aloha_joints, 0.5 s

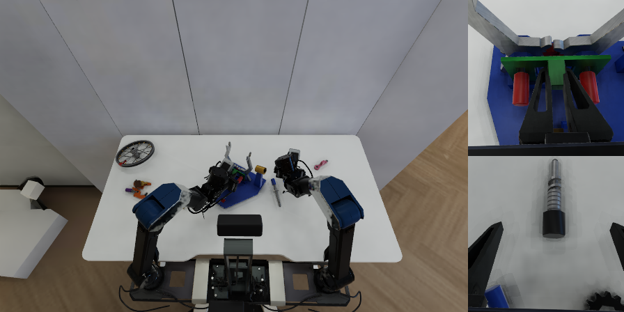R joints 25 114 -54 -13 -25 25, 420 -215 53, 74 -15 -65, -19 -98 1, 96. L joints -42 117 -50 -37 9 -6, 379 24 70, 74 -45 -50, -52 -85 0, 13. Camera -139 4 951, 57 2 -82, 2 -100 -1
[-0.734, 2.036, -0.877, -0.645, 0.160, -0.101, 0.14, 0.437, 1.987, -0.939, -0.224, -0.438, 0.439, 0.99]

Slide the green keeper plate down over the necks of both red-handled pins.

[-0.734, 2.047, -0.859, -0.685, 0.161, -0.100, 0.00, 0.437, 1.987, -0.939, -0.224, -0.438, 0.439, 1.00]
